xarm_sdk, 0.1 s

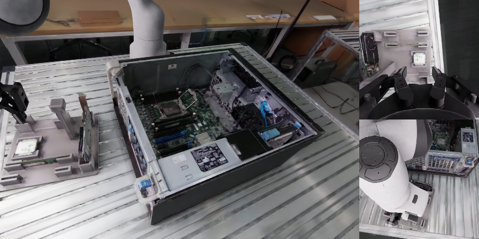R 476 -182 135, -1 0 -100, 42 -91 0, 56. Camera 669 199 492, -66 -1 -75, -19 97 15
arm.set_servo_cartesian([475.7, -182.5, 135.4, -179.8, 0.7, 24.8])
arm.set_gripper_position(564)

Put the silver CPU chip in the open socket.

arm.set_servo_cartesian([477.9, -182.4, 127.4, -179.8, 0.3, 25.2])
arm.set_gripper_position(566)
